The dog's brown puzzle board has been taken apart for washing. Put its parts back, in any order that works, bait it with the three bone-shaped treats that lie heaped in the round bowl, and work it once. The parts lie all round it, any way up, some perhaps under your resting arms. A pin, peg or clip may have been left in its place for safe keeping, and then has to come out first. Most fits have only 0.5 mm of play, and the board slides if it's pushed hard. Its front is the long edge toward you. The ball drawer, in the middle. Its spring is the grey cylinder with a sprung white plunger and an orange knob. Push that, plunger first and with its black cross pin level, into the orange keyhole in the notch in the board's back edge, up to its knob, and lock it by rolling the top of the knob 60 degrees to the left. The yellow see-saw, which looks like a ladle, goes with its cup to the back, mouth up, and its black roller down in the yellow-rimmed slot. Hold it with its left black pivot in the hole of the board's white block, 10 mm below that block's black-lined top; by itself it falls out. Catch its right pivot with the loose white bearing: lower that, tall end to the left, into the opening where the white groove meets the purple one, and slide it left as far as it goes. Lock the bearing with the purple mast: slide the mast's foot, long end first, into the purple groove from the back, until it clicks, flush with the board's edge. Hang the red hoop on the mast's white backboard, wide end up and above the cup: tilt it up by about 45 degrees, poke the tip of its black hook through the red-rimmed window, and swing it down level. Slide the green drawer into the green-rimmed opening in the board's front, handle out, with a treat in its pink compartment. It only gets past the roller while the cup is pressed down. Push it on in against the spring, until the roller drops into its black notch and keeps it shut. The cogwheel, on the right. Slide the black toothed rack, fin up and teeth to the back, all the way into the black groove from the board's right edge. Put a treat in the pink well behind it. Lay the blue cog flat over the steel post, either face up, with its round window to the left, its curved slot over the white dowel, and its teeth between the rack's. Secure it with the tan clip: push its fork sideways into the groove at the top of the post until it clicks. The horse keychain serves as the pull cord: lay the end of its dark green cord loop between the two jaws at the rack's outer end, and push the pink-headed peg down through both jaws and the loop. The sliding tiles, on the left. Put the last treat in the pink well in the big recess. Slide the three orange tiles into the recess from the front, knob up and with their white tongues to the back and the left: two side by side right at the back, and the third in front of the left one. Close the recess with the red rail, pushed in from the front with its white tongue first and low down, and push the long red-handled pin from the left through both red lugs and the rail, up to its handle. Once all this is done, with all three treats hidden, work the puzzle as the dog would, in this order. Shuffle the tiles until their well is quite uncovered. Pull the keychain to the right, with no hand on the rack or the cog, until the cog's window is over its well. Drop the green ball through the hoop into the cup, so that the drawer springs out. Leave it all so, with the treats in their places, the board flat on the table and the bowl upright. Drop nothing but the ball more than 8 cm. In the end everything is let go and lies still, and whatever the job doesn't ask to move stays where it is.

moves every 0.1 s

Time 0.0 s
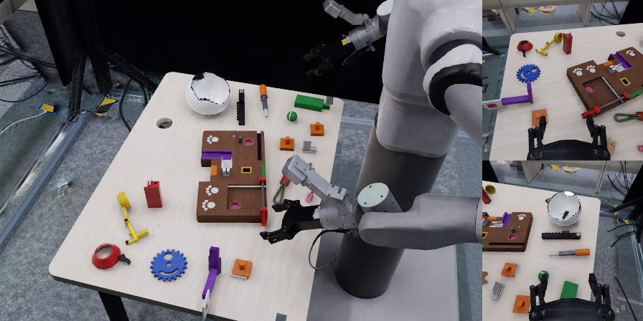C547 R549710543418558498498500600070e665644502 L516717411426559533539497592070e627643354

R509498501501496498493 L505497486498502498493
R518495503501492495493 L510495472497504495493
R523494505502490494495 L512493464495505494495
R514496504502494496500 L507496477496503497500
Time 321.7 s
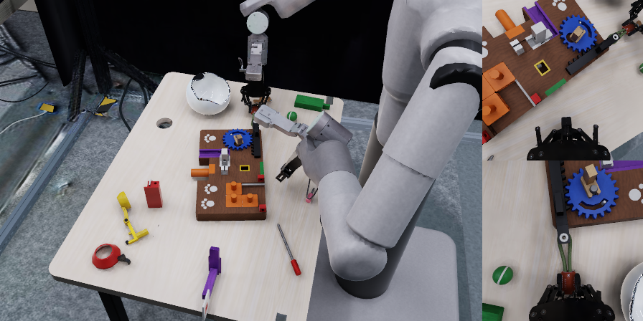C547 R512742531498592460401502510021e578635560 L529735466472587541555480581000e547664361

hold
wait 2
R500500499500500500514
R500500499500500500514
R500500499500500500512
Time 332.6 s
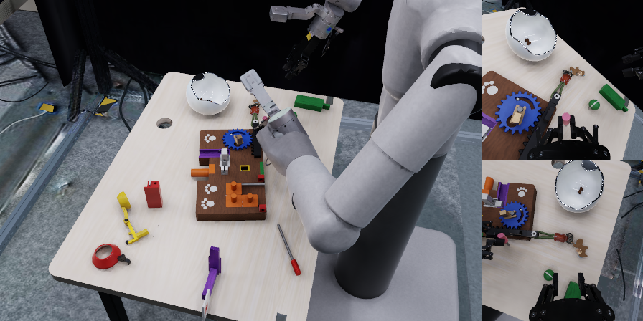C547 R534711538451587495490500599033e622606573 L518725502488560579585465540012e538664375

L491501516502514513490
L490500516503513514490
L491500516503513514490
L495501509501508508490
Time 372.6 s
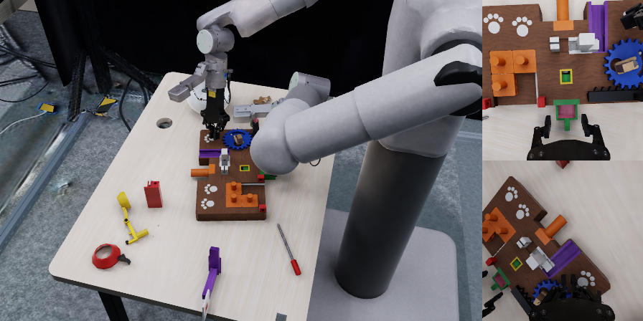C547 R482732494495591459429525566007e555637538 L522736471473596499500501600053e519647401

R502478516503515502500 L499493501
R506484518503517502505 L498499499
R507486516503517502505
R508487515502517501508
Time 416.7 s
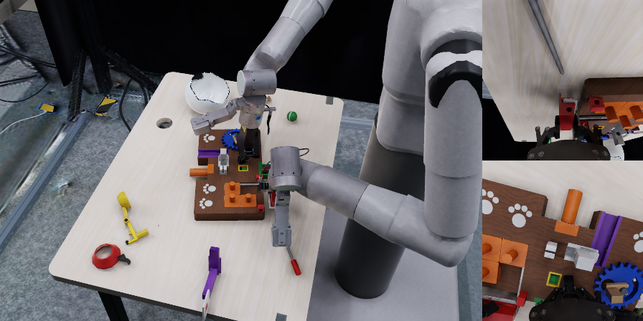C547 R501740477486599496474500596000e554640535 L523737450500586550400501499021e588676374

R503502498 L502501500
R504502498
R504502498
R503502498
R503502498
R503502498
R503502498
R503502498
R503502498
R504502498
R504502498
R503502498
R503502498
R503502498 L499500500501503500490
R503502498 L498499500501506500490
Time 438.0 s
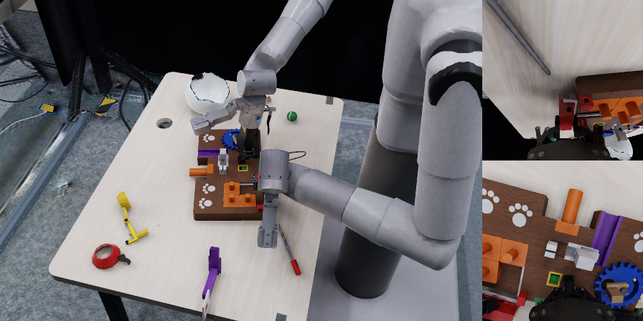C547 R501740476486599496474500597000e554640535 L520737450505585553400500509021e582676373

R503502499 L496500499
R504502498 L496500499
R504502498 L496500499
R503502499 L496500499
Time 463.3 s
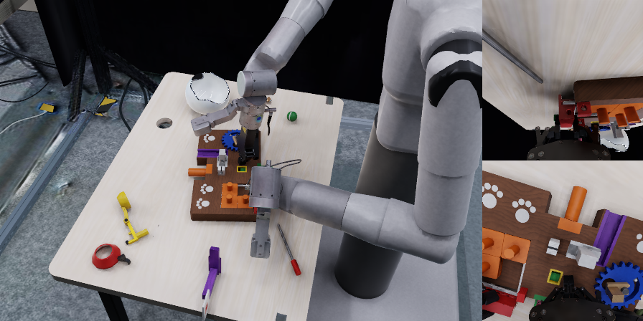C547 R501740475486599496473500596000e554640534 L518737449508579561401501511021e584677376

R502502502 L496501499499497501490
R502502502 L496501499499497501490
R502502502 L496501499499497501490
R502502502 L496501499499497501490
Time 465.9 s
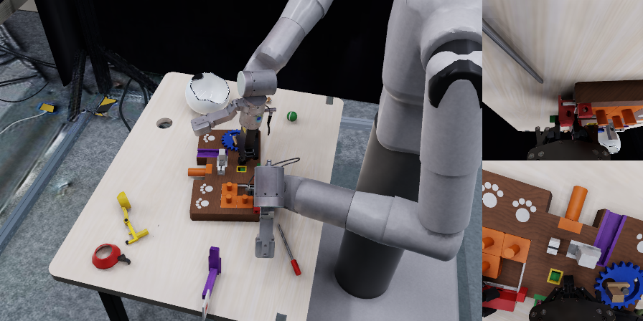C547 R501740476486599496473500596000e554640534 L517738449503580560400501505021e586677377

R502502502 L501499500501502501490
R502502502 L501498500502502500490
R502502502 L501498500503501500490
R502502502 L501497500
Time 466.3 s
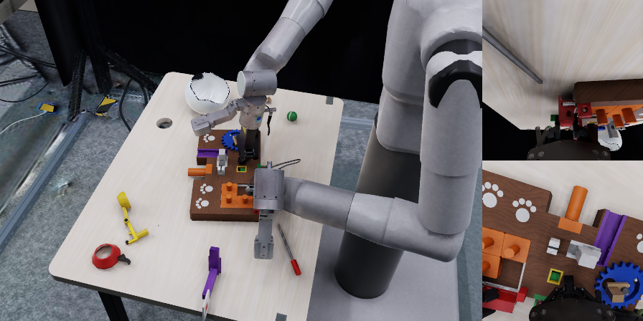C547 R501740476486599496473500596000e554640534 L517737449504579562400500506021e586677377

R502502502 L501497500503501500490
R502502502 L501497500503501499490
R502502502 L501498500
R502502502 L501498500
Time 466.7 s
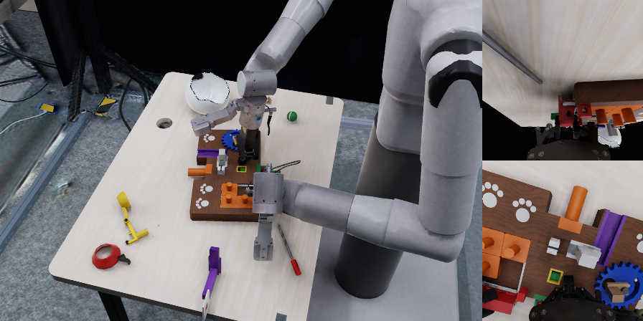C547 R501740476486599496473500596000e554640534 L517737448505577564400501507021e586677376

R502502502 L501498501
R502502502 L501498501
R502502502 L501498501
R502502502 L501498501
R502502502 L501498501
R502502502 L501498501
R502502502 L501499501
R502502502
R502502502
R502502502
R502502502
R502502502
R502502502 L500499501
R502502502 L499499501
R502502502 L499499501
R502502502 L498499502
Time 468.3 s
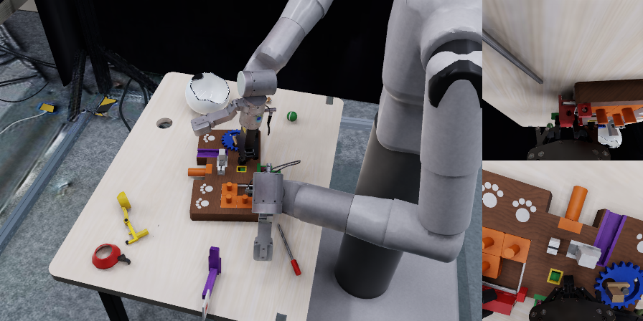C547 R501740476486599496473500596000e554640534 L517737448505577564400501507021e586677376

R502502502 L498499502
R502502502 L498499502
R502502502 L498499502e501501505
R502502502 L498499502e502501505
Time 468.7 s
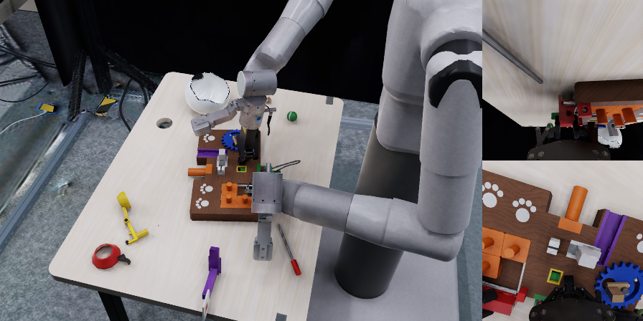C547 R501740476486599496473500596000e554640534 L517737448506577564400501507021e586677377

R502502502 L498499501
R502502502 L498499501
R502502502 L498499501
R502502502 L498499501
R502502502
R502502502
R502502502
R502502502
R502502502
R502502502
R502502502
R502502502
R502502502 L498499502
R502502502 L498499502
R502502502 L498499502501501501490
R502502502 L498499502501502501490
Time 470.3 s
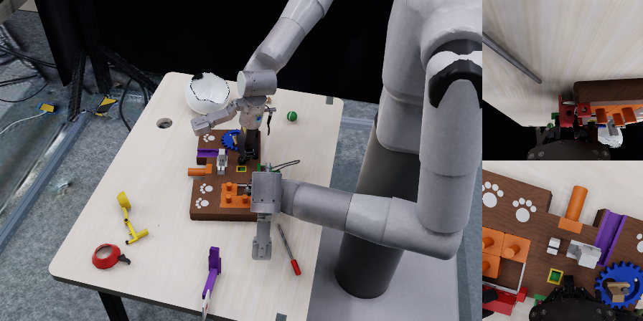C547 R501740476486599496473500596000e554640534 L517737449506577564400501509021e585677378

R502502501 L498499501
R502502501 L497499501500502500490
R503502501 L498499501
R503502501 L498499501
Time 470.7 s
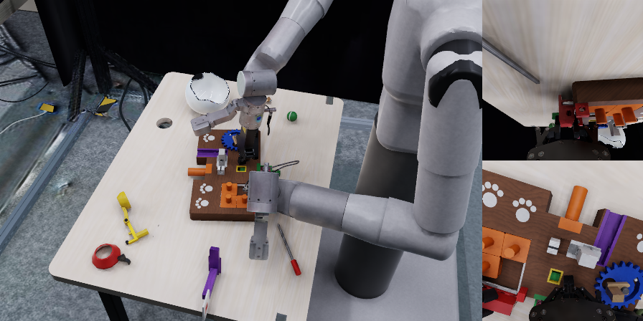C547 R501740476486599496474500596000e554640534 L516737449508577563401501511021e584677377

R502502501 L498499501
R502502501 L498499501
R503502501 L498499501
R503502501 L498499501
R502502501 L498499501
R502502501 L498499501
R503502501 L498499501
R503502501 L498499501
R503502501 L498499501
R502502501 L498499501
R502502501 L498499501
R503502501 L498500501
R503502501 L498500500
R503502501 L498501500499499501490
R503502501
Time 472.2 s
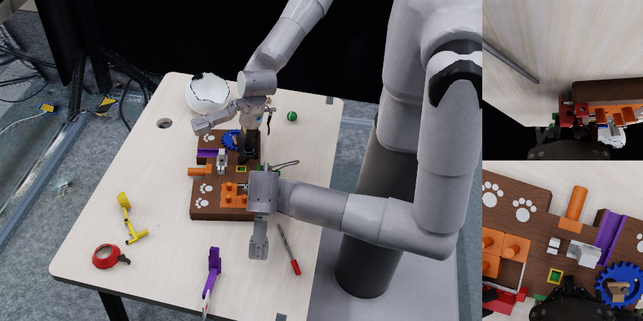C547 R501740476486599496474500596000e554640534 L516737449508577563401501511021e584677377

R502502501 L499501499
R502502501 L499501499499499501490
R503502501 L498501499
R503502501 L498501499
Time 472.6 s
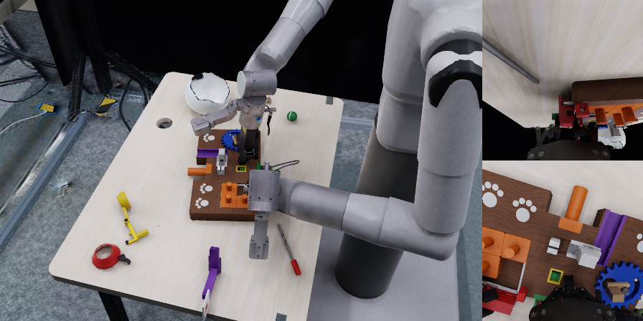C547 R501740476486599496474500596000e554640534 L516737449507578563401501511021e584677377

R503502501 L498501499
R503502501 L498501499
R502502501 L498501499
R502502501 L498501499
R503502501 L498501499
R503502501 L498501499
R503502501 L498501499
R503502501 L498501499
R502502501 L498501499
R503502501 L498501499
R503502501 L498501499
R503502501 L498501499499498500506
R502502501 L498501499
R502502501 L497501499499497500500
R503502501 L497501499499496501500
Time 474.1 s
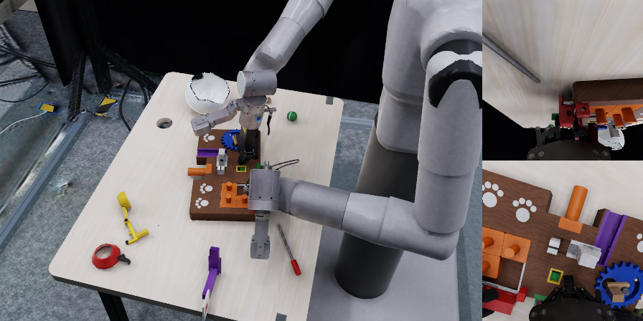C547 R501740476486599496474500596000e554640534 L516737449507578562400501509021e584677378

R503502501 L496501499500496501500
R503502501 L496501499500497501500
R503502501 L495501499500497501500
R503502501 L495501499500497501500
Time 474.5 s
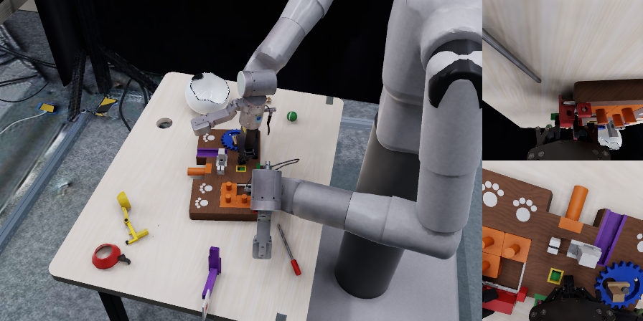C547 R501740476486599496474500596000e554640534 L516737449505578562400501507021e585677378

R503502501 L494501499499497501500
R503502501 L494501499499497501500
R503502501 L493501499500497501500
R503502501 L493501499
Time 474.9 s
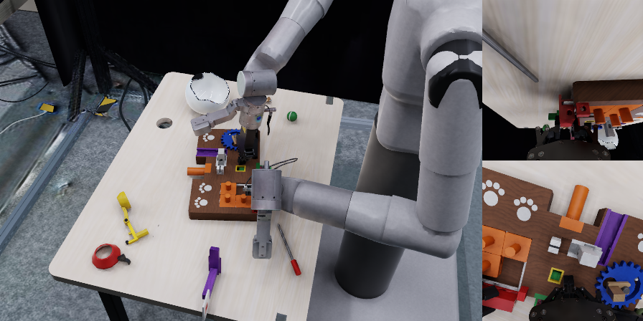C547 R501740476486599496474500596000e554640534 L515737449503578562400501505021e586677379

R503502501 L497502499
R503502501 L497502499
R503502501 L497501499
R503502501 L497501499
R503502501 L497501499
R503502501 L497501499
R503502501 L497501499
R503502501 L497501499
R503502501 L497501499
R503502501 L497501499
R503502501 L497501499
R503502501 L497501499
R503502501 L497501499
R503502501 L497501499
R503502501 L498501499
R503502501 L498501499499500500500
R503502501 L499501500499501500500
R503502501
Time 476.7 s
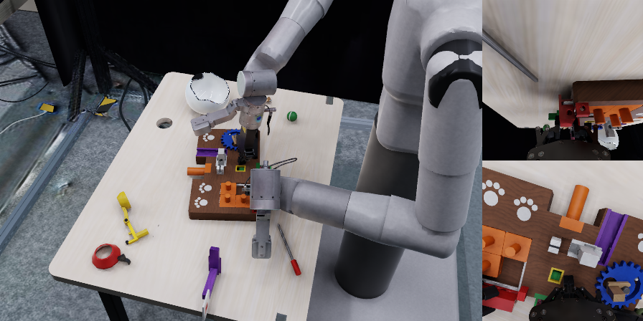C547 R501740476486599496474500596000e554640534 L515737449504578562400501505021e585677379

R503502501
R503502501
R503502501
R503502501 L499501501500501501500
R503502501
R503502501
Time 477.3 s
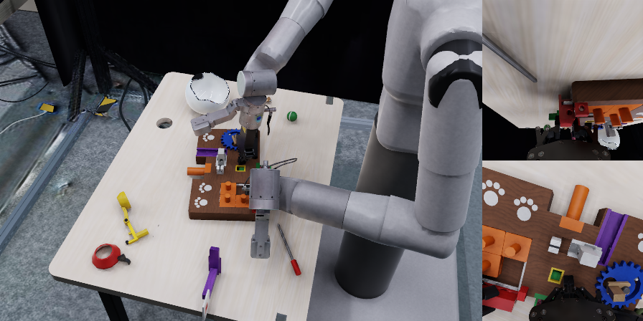C547 R501740476486599496474500596000e554640534 L515737449504578562400501506021e585677378

R503502500
R503502500 L499501501500501500500
R503502501 L499501501500502500500
R503502501
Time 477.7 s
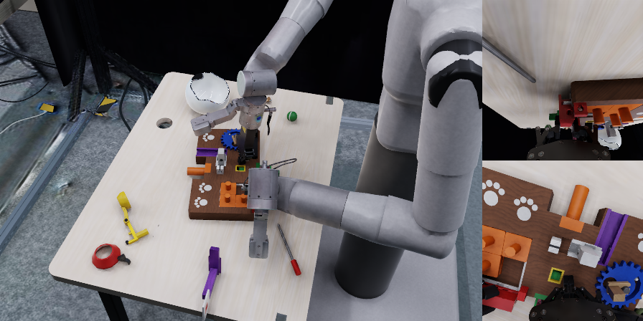C547 R501740476486599496474500596000e554640534 L515737449506578562400501508021e584677378

R503502500
R503502500
R503502500
R503502500
R503502500
R503502500
R503502500
R503502500
R503502500
R503502500
R503502500
R503502500
R503502500 L499501500
R503502500
R503502500 L499501499
R503502500 L500501498500499500500
R503502500 L500501498500498500500
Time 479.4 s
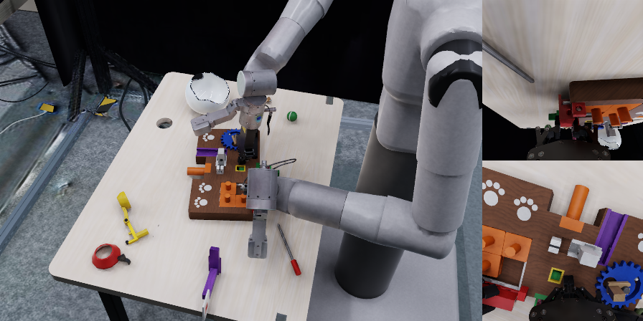C547 R501740476486599496474500596000e554640534 L514737449505578562400500508021e583677378

R503502500 L499501499
R503502500 L499501499500497500500
R503502500 L499501498500497500500
R503502500 L500501498
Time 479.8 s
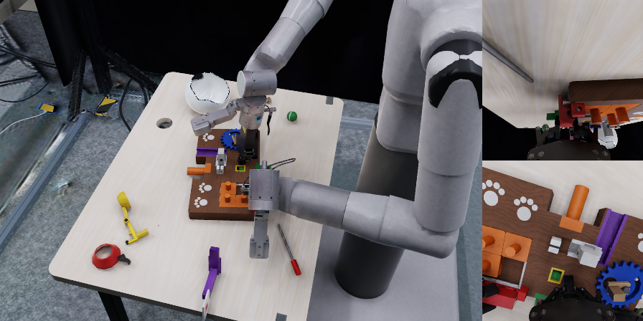C547 R501740476486599496474500596000e554640534 L514737449503578563400500505021e584677379

R503502500 L499501499
R503502500 L499501499499498500500
R503502500 L498501499
R503502500 L499501499
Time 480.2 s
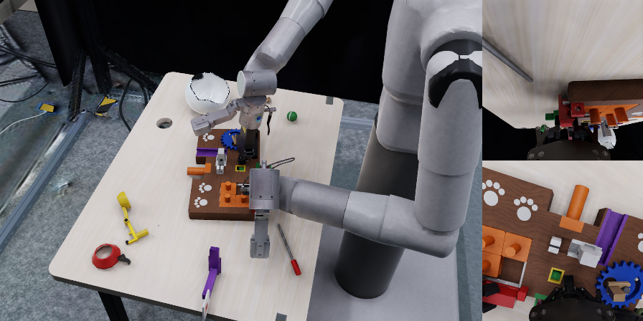C547 R501740476486599496474500596000e554640534 L513737449502578562400500504021e585677379

R503502500 L498501499500499501500
R503502500 L498501499
R503502500
R503502500 L501502499
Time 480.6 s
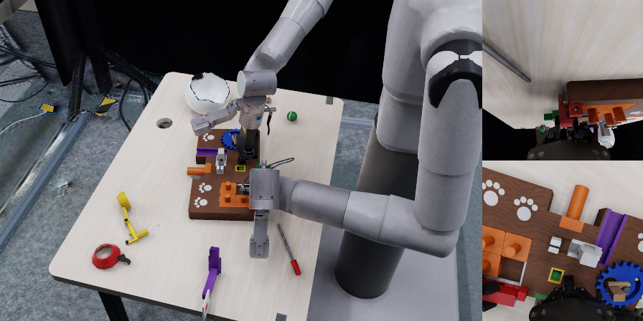C547 R501740476486599496474500596000e554640534 L513737449501578563400499503021e585677379

R503502500 L501502499
R503502500 L502501499
R503502500 L502501499
R503502500 L502502499
R503502500 L502502499
R503502500 L502501499
R503502500 L502501499
R503502500 L502502499
R503502500 L502502499
R503502500 L502501499
R503502500 L501501499
R503502500 L499501499
R503502500 L498501499
R503502500 L498501499
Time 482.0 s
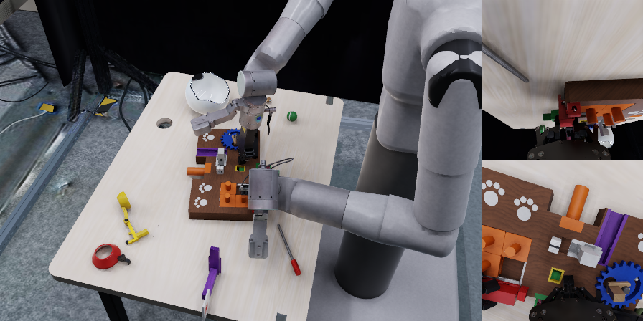C547 R501740476486599496474500596000e554640534 L512737449501578563400499503021e584677379

R503502500 L498501499
R503502500 L497501499
R503502500 L497501499500501499500
R503502500 L497501499
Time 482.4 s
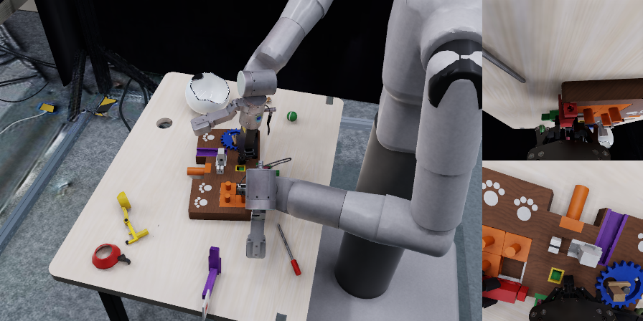C547 R501740476486599496474500596000e554640534 L511737449502578563400499504021e583677379

R503502500 L498501499
R503502500
R503502500
R503502500
R503502500
R503502500
R503502500
R503502500
R503502500
R503502500
R503502500
R503502500
R503502500
R503502500 L500501499499500500514
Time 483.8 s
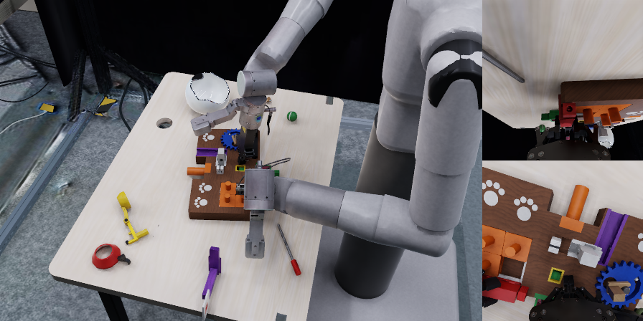C547 R501740476486599496474500596000e554640534 L511737450502578563400499504022e582678380

R503502500 L500501499499500500514
R503502500 L500502499499500500510
R503502500 L503505497
R503502500 L504505497
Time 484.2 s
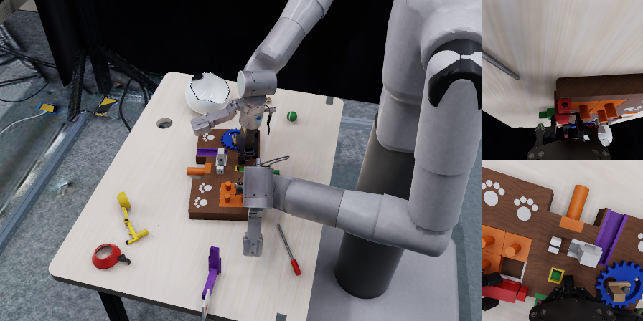C547 R501740476486599496474500596000e554640534 L509736450501577563400498504034e582678380

R503502500 L504506496
R503502500 L504506496
R503502500 L504506496
R503502500 L505506496
R503502500 L505506496
R503502500 L503504497
R503502500 L503504497
R503502500 L503504497
R503502500 L503504497
R503502500 L503504497
R503502500 L503504497
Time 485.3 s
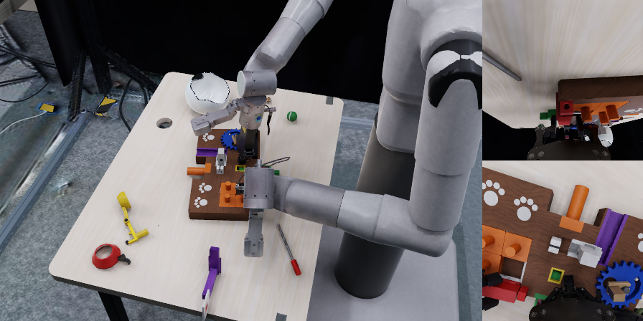C547 R501740476486599496474500596000e554640534 L510736450501578563400498504034e582678380

R503502500 L502503498
R503502500 L501502499
R503502500
R503502500
R503502500
R503496500 L500488491
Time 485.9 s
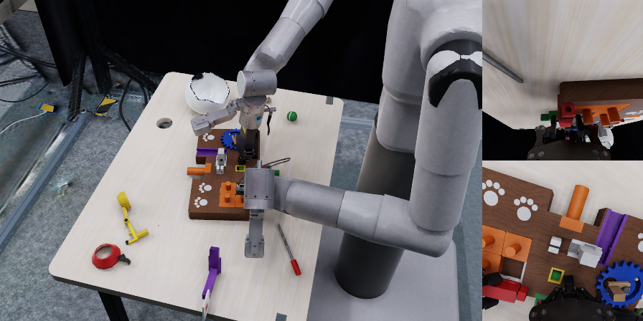C547 R502740476486599496474500596000e554640535 L511736449502578562400499504034e582677379

R503491500 L500475483
R499492501 L498480487
R497480508 L500489490499504506500
R500469514500501503500 L503491489498509511500
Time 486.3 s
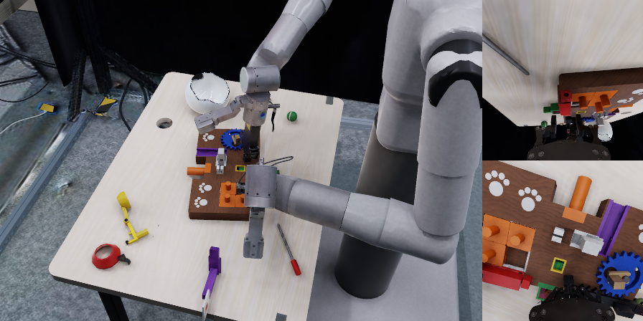C547 R505736477488599496473501596000e555639538 L511730444501579562401494508034e584676375

R497472513500501504500 L502493491498507509500
R501479519499502505500 L503497494498506507500
R506480526499503505500 L503498496498507509500
R509478534500503506500 L503498495497508510500
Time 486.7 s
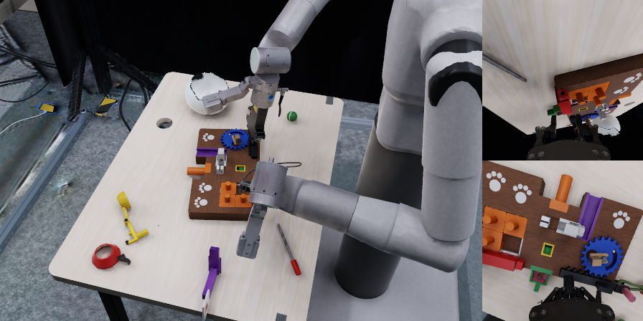C547 R508729482484599495475501597000e559635546 L511728442497580560403484517034e586675371

R504483524500502505500e522496524 L503499497498505506500
R505484524499502505500e524497523 L502499497499505506500
R510484527499503505500 L502499496498507508500
R512482534499504506500 L503499495498508509500
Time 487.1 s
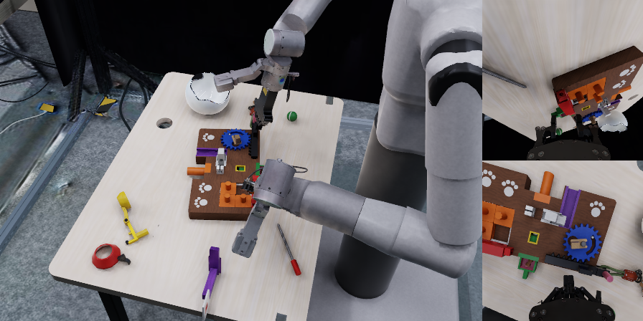C547 R513723493477597494477500597000e570632557 L512728440493582558408473527034e587674367

R506486523500502504500 L503499497499505506500e501495487
R507488524500502504500 L503500496498505506500e501494486
R509486528499503506500 L503499496498507508500
R512485536499504506500 L503499496498508509500
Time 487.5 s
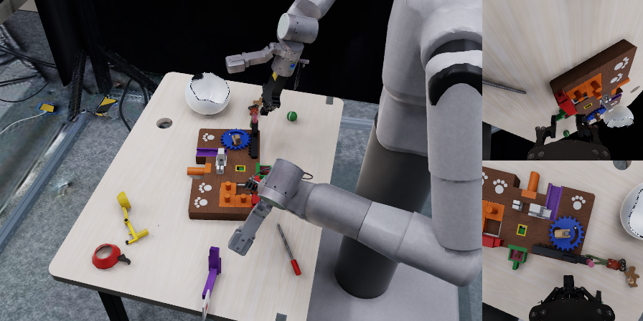C547 R517718503471595494480500598000e581627565 L512728438489582556414464536034e588671362

R509489526500503504500 L503499497499505505500
R509491526500503504500e530491512 L503499497499505505500
R511490529500502506500e538488513 L502498496498507508500
R516490537500503506500 L504499495498508509500
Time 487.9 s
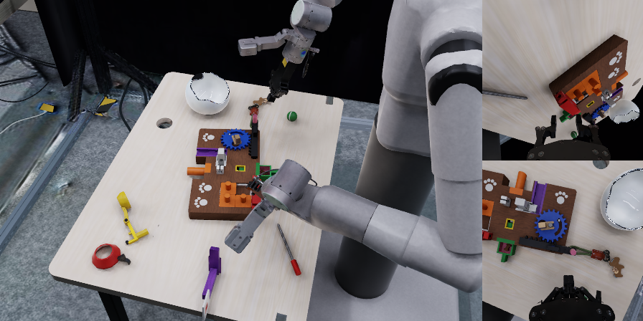C547 R522715513464593493482500598000e594622570 L513727437486582555421456544034e589669358

R511493526500503504500 L503499497499506506500
R510494528500503504500 L504500497499506506500
R512494530499503505500 L502499497498507508500
R516494539500504506500 L504499495498508508500
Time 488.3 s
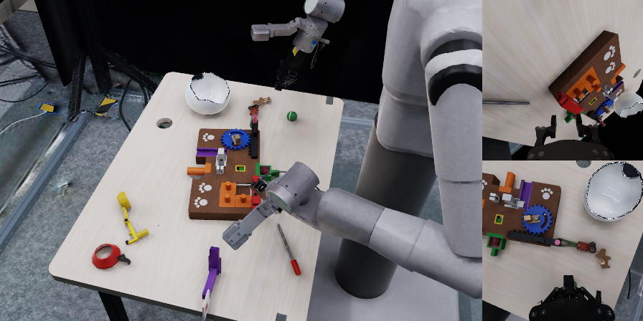C547 R526713521460591493485501599000e605616573 L514727435483582555429451551034e590667355

R511496527501503504500 L503499497499506505500
R512497528501503503500 L503499496499506505500
R511496530500502506500 L502499496499507508500
R516497539500504506500 L504499495498508509500
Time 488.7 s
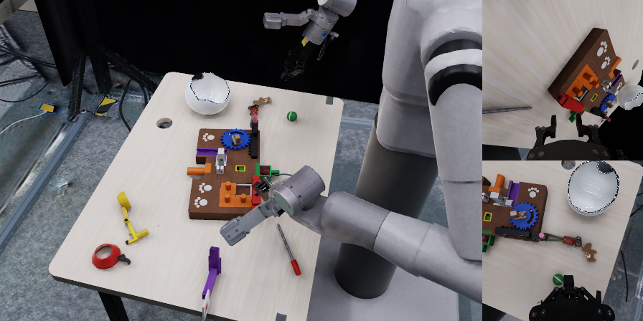C547 R532712533452588493488501599000e616608574 L514727433479581555441444559034e591664351

R512498528500503503500 L504500497498506505500
R505498516 L504499496498508507500
R498497505 L504498494498512511500
R497497503 L507499492497514512500
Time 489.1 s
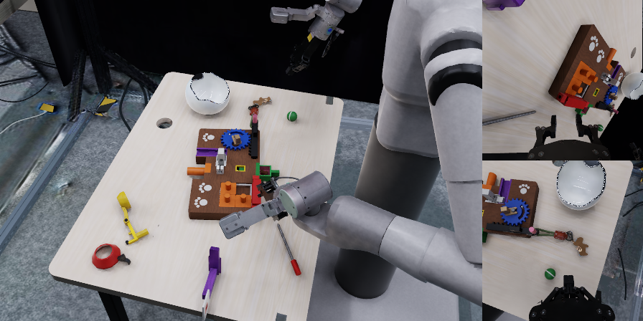C547 R535712538452587494490501599000e620605573 L515726432477580556455440566034e592661347

R496497502 L506500492496514512500
R496497502 L507500492496514512500
R496497502 L507500492496515511500
R496497502 L507500492496515510500
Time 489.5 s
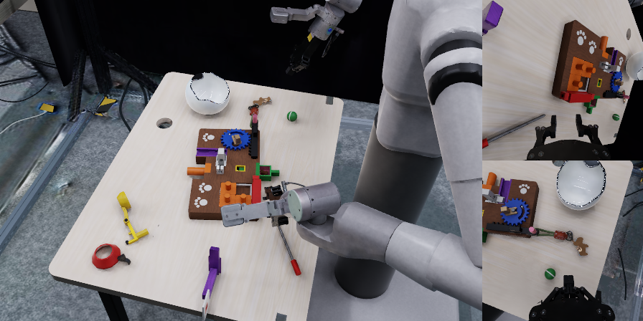C547 R535712538452587494490501599000e620605573 L517726428474578557484439577034e591655340

R496497502 L506500492496515511500
R497498502 L507500491496516510500
R497498502 L508501491495516509500
R498499501 L506501491494515510500
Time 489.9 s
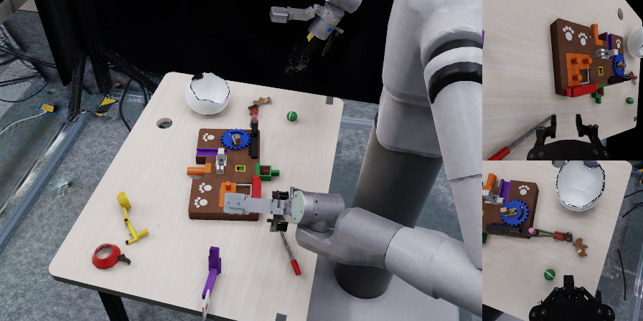C547 R535712538451587494490501599000e620605573 L519726425474578557511443582034e587648334

R499499501 L507500492495516509500
R499499501 L507500491495516509500
R499499501 L506501490494516509500e490485490
R499499501 L508502491493516507500e490487492
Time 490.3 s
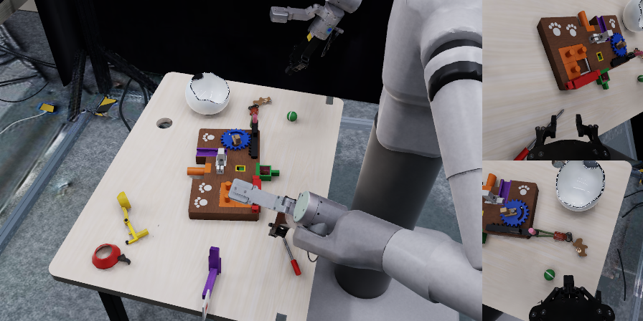C547 R535712538451587494490501599000e620605573 L520727421476579557533452581034e583643330

L507502491493516507500
L506501491493516507500
L506501491492516506500
L506502491491517506496
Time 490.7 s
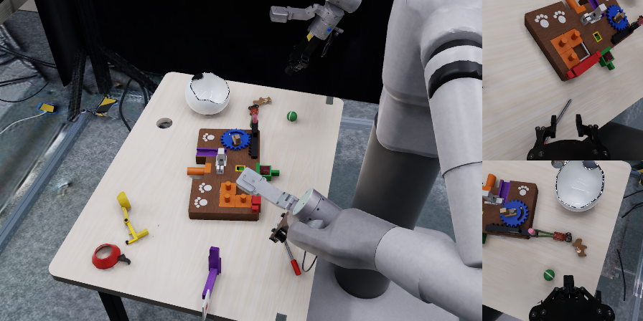C547 R535712538451587495490501600000e620604573 L523728417481583553555465576034e578637326

L506502491491517505500
L506502490490516504500
L505502490490515504500
L505502490490515503500
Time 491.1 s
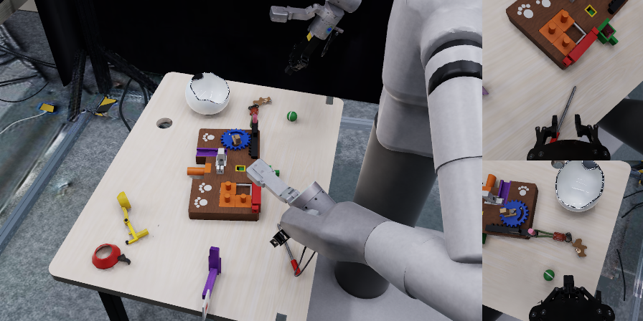C547 R535712539451587495490501600000e620604573 L526730412487590543575481563030e571634325

L506503490489515503500
L505503490488515502500
L507503491488515501500
L505502491488514500500
